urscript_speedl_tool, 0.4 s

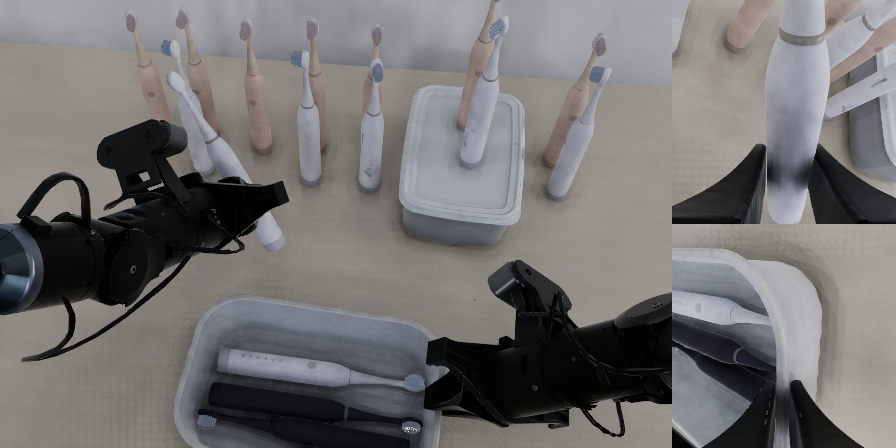R 98 660 239, -63 77 11, 76 64 -13, 7. L -93 611 427, 38 63 68, 87 -49 -3, 24. Camera 727, 0 84 55, 100 0 0

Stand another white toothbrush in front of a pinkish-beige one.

speedl(in_tool([0.000, 0.000, 0.000, 0.00, 0.00, 0.00]), a=5) # right
rq_move(251) # right
speedl(in_tool([0.024, -0.060, 0.032, 0.07, 0.45, 0.99]), a=5) # left
rq_move(229) # left
